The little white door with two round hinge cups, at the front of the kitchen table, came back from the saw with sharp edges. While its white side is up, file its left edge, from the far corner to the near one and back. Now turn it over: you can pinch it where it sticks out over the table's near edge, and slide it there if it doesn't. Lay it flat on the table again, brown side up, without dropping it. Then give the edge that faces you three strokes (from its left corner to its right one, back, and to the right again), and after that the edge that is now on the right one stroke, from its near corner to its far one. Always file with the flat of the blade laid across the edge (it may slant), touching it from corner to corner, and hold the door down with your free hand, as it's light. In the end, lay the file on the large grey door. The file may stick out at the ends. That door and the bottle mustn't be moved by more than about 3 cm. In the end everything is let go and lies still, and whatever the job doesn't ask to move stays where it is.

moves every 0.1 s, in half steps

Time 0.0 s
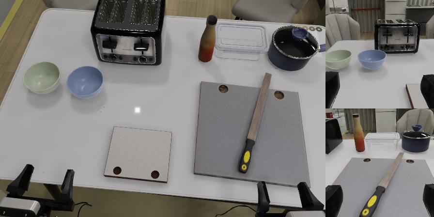C560 R574669291501514599600503498082 L432665302512508599599507488082

R501504506490500503473 L504504504492502501460
R501508512480502504473 L509508507482504504460
R504510522466504507487 L517514515468508507460
R505504530459506510500 L524506520460510507460
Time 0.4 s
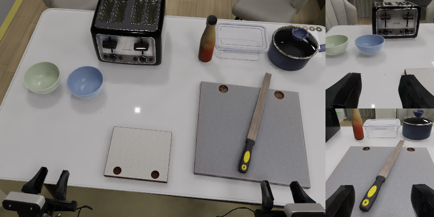C560 R574673292501528596600505497056 L433672303514524596598508484027

R505504540455508512500 L528490524461512509465
R504508546453508514500 L530480528460512507482
R502512552453510512500 L535484531460512507500
R503516556453512512500 L537488533458512506500
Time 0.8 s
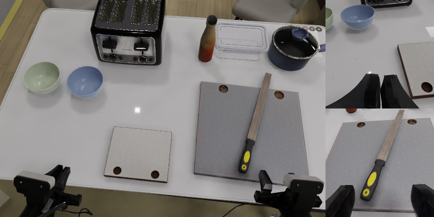C560 R575676299502554584599511491056 L437676306518550585596508475000

R501522560453516510500 L539492535458510508500
R501526562452516506500 L539494537457510508500
R500530566454520504500 L540496541455508508500
R498534566454520500500 L540500541455508510500
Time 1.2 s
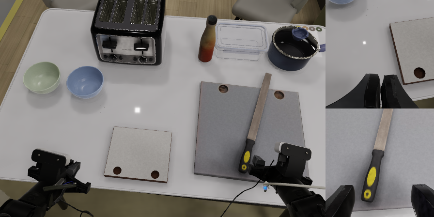C560 R573681310505575566597513478056 L442679311518573566595506468000

R496542567455522496500 L546504540455510510500
R496546567455524494500 L545508538453510510500
R499540556463522491500 L543504532458508508500
R502532546469520489500 L538502527464506507500
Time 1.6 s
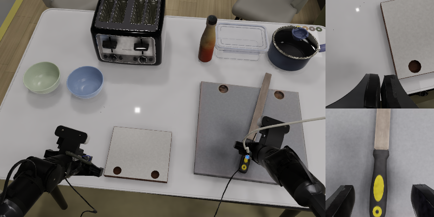C560 R570691321511589545594506465056 L448685317514590542593503462000

R508516525479514490500 L529492516476504504500
R511504511485510489500 L521486510486502501500
R516492499491506491500 L512478503494500499500
R517486492495504490500 L510474501
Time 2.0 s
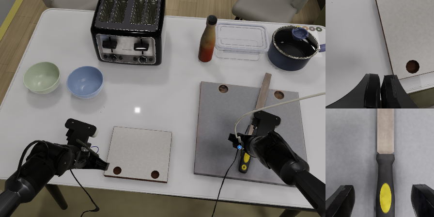C560 R569695325514592538592502461056 L450687318512593534592503461000

R519482490497504490500 L508472499
R519480488497504490500 L508472499
R519480488497502490500 L508472499
R519480488497502490500 L508472497
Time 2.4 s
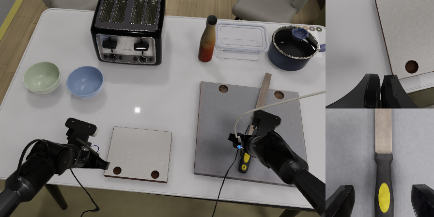C560 R569695325516592536592500460056 L451687319512594533592502461000

R515482491499500492500 L506476497
R512484495 L504484498
R506490497 L502490500
R502494498 L502494500
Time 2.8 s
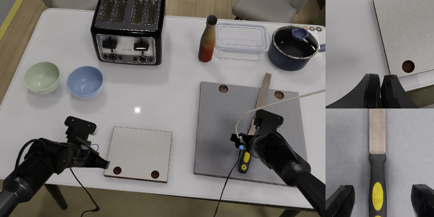C560 R571693324518591536592498460056 L451684318513593533592501460000

hold
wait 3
R499516516500500502500
R501530532502500504500
R504548548
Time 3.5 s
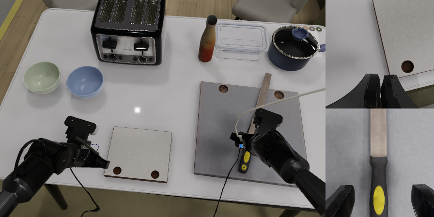C560 R571693325518591537592498460056 L451684318513593533592501461000

R509562555504502504500
R513568553
R512572549
R511566531500500504500
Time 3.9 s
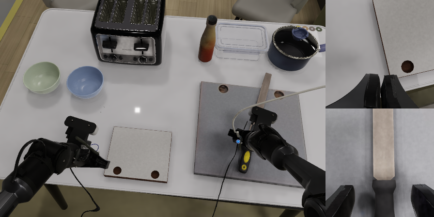C560 R573706334518591537591499459056 L451684318513593533592501461000

R507562513
R504544502498502502500
R502534496
R503526490
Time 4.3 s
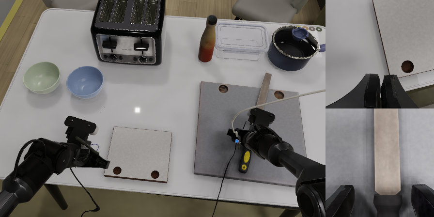C560 R573710336517591539591500459056 L452684318513593533592501461000

R501526486
R501526484494500501500
R501526484492500503500
R500526482492500503500
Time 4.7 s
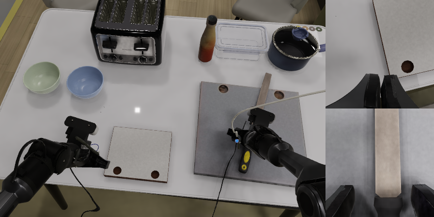C560 R574710337517590540592500460056 L452684318513593533592501461000

R500526482492502503500
R500526482492502503500
R500526482492502503500
R500524482492502503500
R500524482492502503460
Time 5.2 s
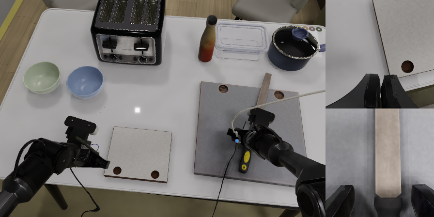C560 R574710337517590540592500460049 L452684318513593533592501461000

R500524482492502501460
R500524482492504503460
R500524482492504503471
R500524482492502501471
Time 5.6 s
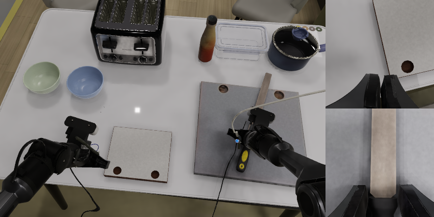C560 R574710337517590540592500460030 L452684318513593533592501461000

R500524482492502501471
R501490484502502498490
R503456488509500493490
R476434458507492491490 L526510502486508501500
R449412438507482491490 L552518504472516500500
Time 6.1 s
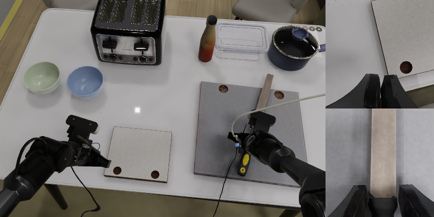C560 R572706332519589541592498462030 L454684319514594531591500459000

R418416439508468495490 L574506518470520497500
R407432444508462497490 L583492527471522492500
R406458456504456496490 L583476537479520488500
R409472466503456494490 L582470541485518485500
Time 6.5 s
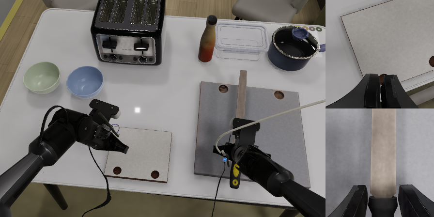C560 R557697323511588546599496483030 L467682326520596517587491451000

R411486471499454492490 L578470540489516485500
R413494471499452492490 L573470538493514485500
R417498471497452492490 L571474532493514485500
R419502469495452490490 L569474528495512484500
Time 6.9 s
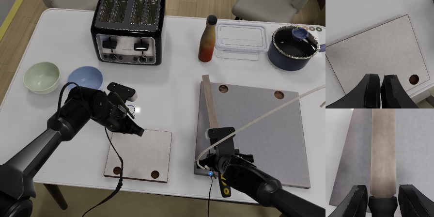C560 R543697317503589546599491510030 L479678335528595513582483446000

R419502469495452490490 L566478524495512484500
R417502471495450490490 L566480522495510484500
R415494473496450494490 L564484521495508484500
R413488473496450496490 L562486519495508484500
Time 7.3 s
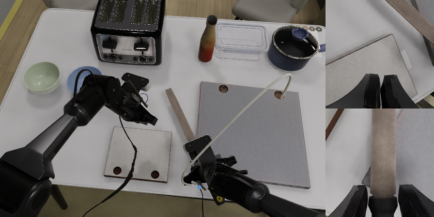C560 R531698311495591541592487538030 L489678342535593510579477444000

R410478476496450498490 L560492517493506487500
R408472480498450500490 L557494515493506487500
R405460492498450504490 L555512509489504489500
R404450502499450506490 L553524506485502491500
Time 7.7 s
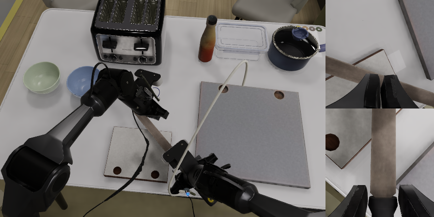C560 R517695308486593535577488562030 L498683347538592506577472443000

R421450521495456506490 L545554488478504498500
R439452533490462505490 L538574473472506502500
R465466535490474503490 L527568462472508502500
R481476532490484503490 L519554458476508502500
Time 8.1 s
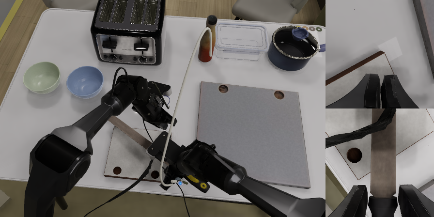C560 R510691311481595526563491577030 L502698346534594494577469445000

R488482523494492503490 L513522465484506499500
R489482517496496504490 L511498469490504499500
R491486511 L510488477494504497500
R495492508501500506490 L508488481497502494500
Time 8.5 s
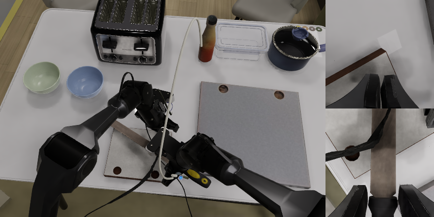C560 R510692313483597520560494580030 L503706343531594488577468446000

R497500506502500504490 L505496488497502494500
R498508502500500502490 L505502488499502494500
R502510500500500500490 L503502486497502494500
R504508500500500500490 L503498484497502494500
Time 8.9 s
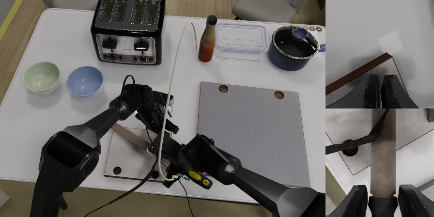C560 R512695312486597518559493580030 L503710344531594489578468446000

L505496484497502494500
R498496502 L503506484496502494500
R498496502 L502514482496502494500
R498494502 L500522482496500496500
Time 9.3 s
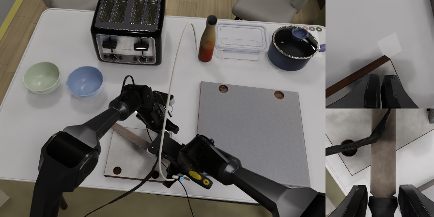C560 R512695312486597519559493581030 L504710344533594490577467445000

R498494502 L498522482494500499500
R498494502 L498520480494500499500
R498496500 L498520480494502499500
R496496500 L496520480494502499500
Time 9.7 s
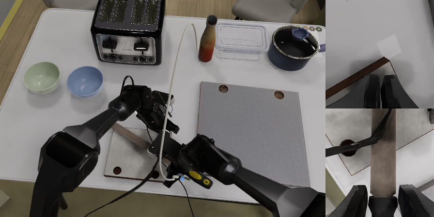C560 R512696312486597519559493581030 L504710344534594491577467445000

R498496500 L496520478492502501500
R498494500 L496520478492502501500
R498496500 L496520478492500501500
R498496500 L496520478492500501500
R498496502 L496520478492500501500
R498496502 L496520478492500501500
R498496502 L496520478492500501500
R498496502 L496520478492500501500
R498496500 L496520478492500501500
L496520478492500501500
L496520478492500501500
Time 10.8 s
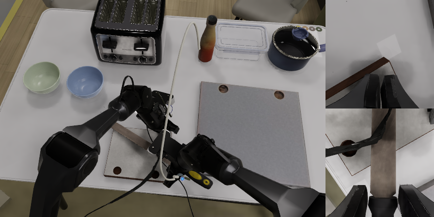C560 R512695312485597519559494580030 L504710344534594491576467445000

L496520478492500501500
L496520478492500501500
R500516496 L496520478492500501500
R501534490 L496520478492500501500
R501538490500500498490 L496520478492500501500
R503538490496500494490 L496520478492500501500
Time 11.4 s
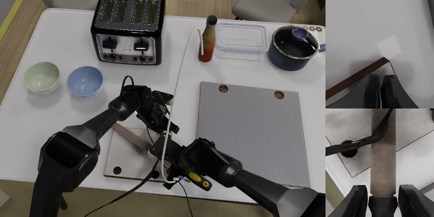C560 R512697312484597520560494580030 L504710344534594491576467445000

R507528491491500489490 L496520478492500501500
R511524489489500483490 L496520478492500501500
R515522483489494485490 L496520478492500501500
R520524476489488487490 L496520478492500501500
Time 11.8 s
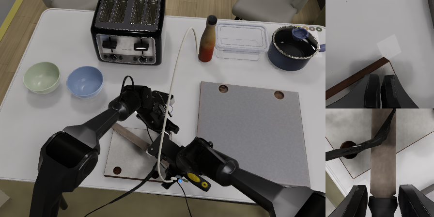C560 R511698312486597519560494580030 L505710344534594491576467445000

R528528470487480489490 L496520478492500501500
R531530463487476489490 L496520478492500501500
R529526463487472491490 L496520478492500501500
R523522466490472495490 L496520478492500501500
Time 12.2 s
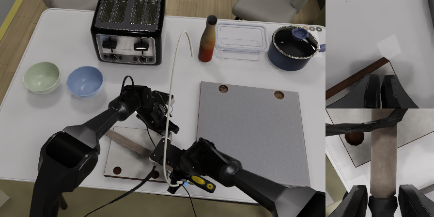C560 R514700309485598514550495586030 L505710344534594491576467445000

R517520468492472497490 L496520478492500501500
R513520469494472497490 L496520478492500501500
R510518471494472499490 L496520478492500501500
R508518473494472499490 L496520478492500501500
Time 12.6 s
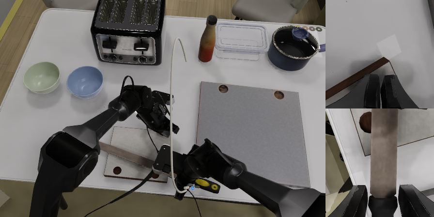C560 R515701305483598510537497593030 L505710344534594491576467445000

R504516472494472499490 L496520478492500501500
R502516472494472499490 L496520478492500501500
R499516470494472499490 L496520478492500501500
R497516468494472499490 L496520478492500501500
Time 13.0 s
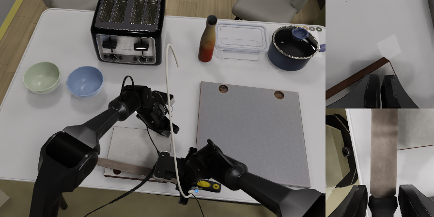C560 R515702303482598507525498597030 L505710344534594491576467445000

R497516470494476499490 L496520478492500501500
R497516470494478497490 L496520478492500501500
R502512480494492495490 L496520478492500501500
R507510487493504491490 L496520478492500501500
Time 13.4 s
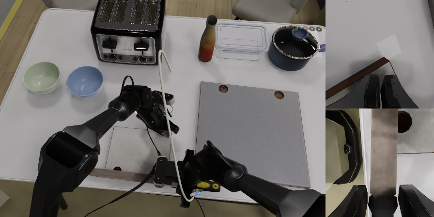C560 R514703301481598505515498599030 L505710344534594491576467445000

R512506495493514489490 L496520478492500501500
R514502501493520485490 L496520478492500501500
R516504503493524485490 L496520478492500501500
R514506505493526485490 L496520478492500501500
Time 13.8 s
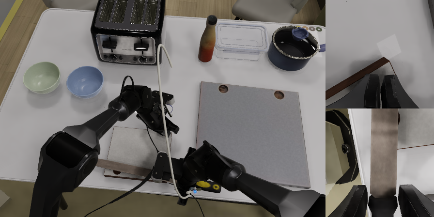C560 R515701303485599507526497596030 L505710344534594491576467445000

R510510505493526485490 L496520478492500501500
R510512505493526485490 L496520478492500501500
R508512505493526485490 L496520478492500501500
R508510505493526485490 L496520478492500501500
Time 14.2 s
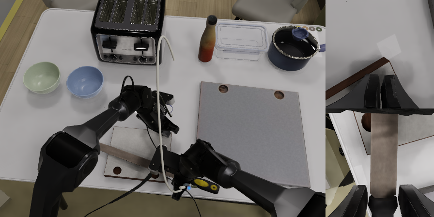C560 R514700305490599509541496591030 L505710344534594491576467445000

R506508505495526484490 L496520478492500501500
R507508507495526484490 L496520478492500501500
R503506508494526482490 L496520478492500501500
R501504510496526482490 L496520478492500501500
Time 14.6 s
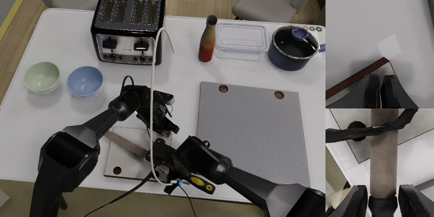C560 R513699308495599511554493584030 L505710344534594491576467445000

R503504508497522484490 L496520478492500501500
R504506506497518484490 L496520478492500501500
R510508501497512486490 L496520478492500501500
R512510497495506488490 L496520478492500501500
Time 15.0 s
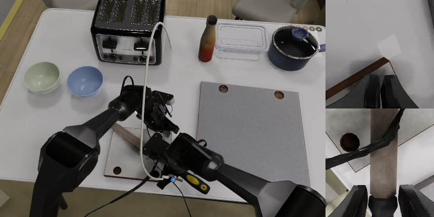C560 R511698310499599512562491578030 L505710344534594491576467445000

R513512493495502490490 L496520478492500501500
R513512493495498490490 L496520478492500501500
R513512493495498490490 L496520478492500501500
R513512493495498490490 L496520478492500501500
R513510493495498490490 L496520478492500501500
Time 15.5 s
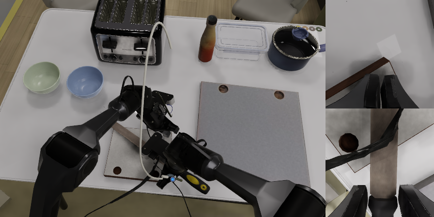C560 R511698310500599512562491578030 L505710344534594491576467445000

R513510493495500492490 L496522478492500501500
R511508493495500492490 L496520478492500501500
R509506493497500494490 L496520478492502501500
R506504496 L496520478492500501500
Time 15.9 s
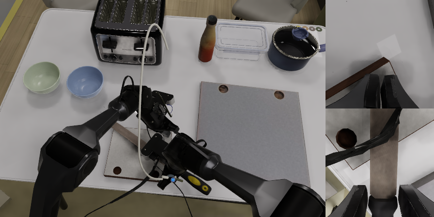C560 R512699310503599510561490578030 L505710344534594491576467445000

R504502496 L496520478492500501500
L496520478492500501500
L496520478492500501500
L496520478492500501500
R500478500504498506490 L489486471492502501500
R500456500509496513490 L485452461490502501500
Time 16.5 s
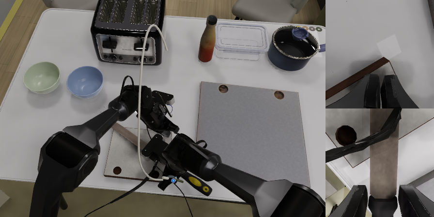C560 R513699309504599510561490579030 L504710344534594491576467445000

R502442500514500523490 L485390485504490498500
R501434506519502533490 L487330515519478492500
R524460520515516529490 L479304536529470489500
R547488532510528521490 L470308543533468491500
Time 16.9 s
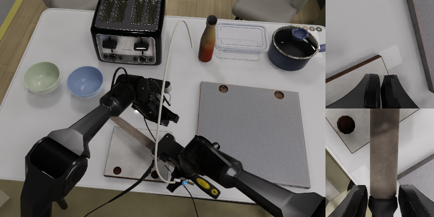C560 R519693308497599513565492576030 L503691348535594504582471450000

R566496545505538516490 L455366534524468500500
R575492554503546514490 L444416527515470507500
R571464560507546515490 L441492517502470518500
R568442562511544517490 L441544513494472525500
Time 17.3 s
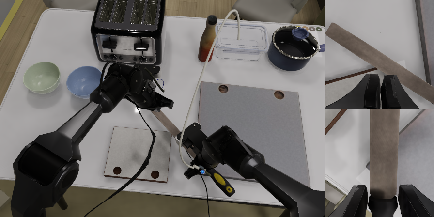C560 R533693313498599512581495558030 L496684354527595516591480463000

R557426557512536519490 L447584513490472529500
R545416554514528519490 L453610510491472533500
R531418558516522519490 L460594507494476529500
R525426560515518515490 L468570507496480524500
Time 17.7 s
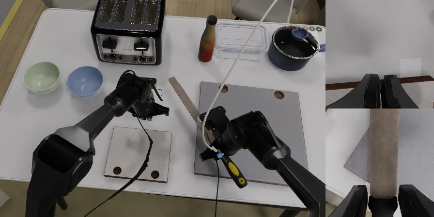C560 R543684319495599514590498544030 L489704356508599511597495478000

R519440555513514513490 L474534504499486516500
R512450547513510509490 L480512504501490512500
R501466536511506509490 L488488503504494506500
R492476529511504507490 L492474501504498504500
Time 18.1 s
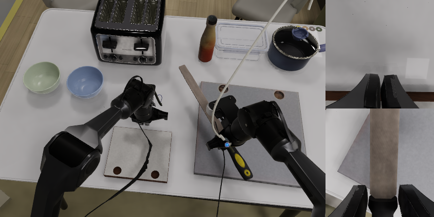C560 R547679323495599516592499538030 L486711356501600509599501484000

R490482525511502507490 L492468501
R488484525511500507490 L492468501
R488484525511500507490 L492468499
R488484525511500507490 L492468499
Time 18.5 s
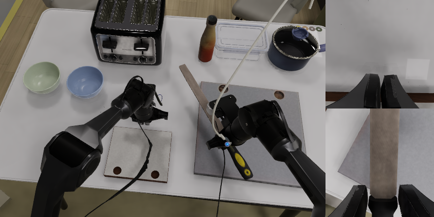C560 R547678323494599516592499538030 L486711356500599510599501483000

R490486523511500507490 L492470499
R492490519508500505490 L494476499
R495494512506500503490 L496488496
R497496506 L498496498
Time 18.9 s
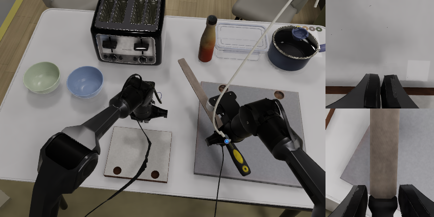C560 R545677325492598520592500538030 L486707356500599512599502483000

R498498504
hold
hold
hold
L500516500500500500540
